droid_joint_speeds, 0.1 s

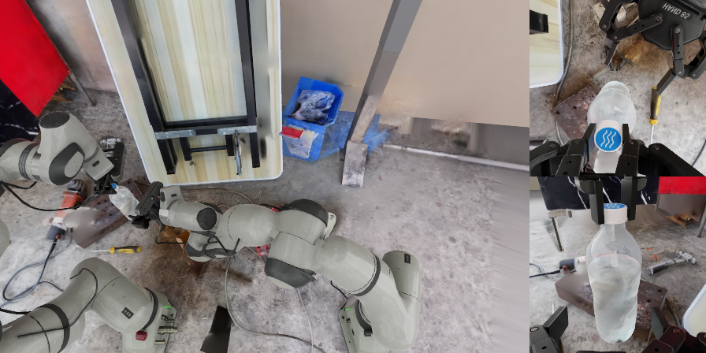R joints 73 48 -10 -93 -12 205 16, 327 433 220, 34 84 -43, 93 -37 0, 88. L joints -34 -47 42 -145 31 105 72, 352 489 311, 0 0 -100, -100 -9 0, 31. Camera -159 -46 1240, 51 2 -86, 1 -100 -1

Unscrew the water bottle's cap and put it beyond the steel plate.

[-0.11, 0.28, 0.10, 0.45, -0.07, -0.16, 0.03, 0.00, 0.00, 0.00, 0.00, 0.00, 0.00, 0.00, 0.00, 1.00]
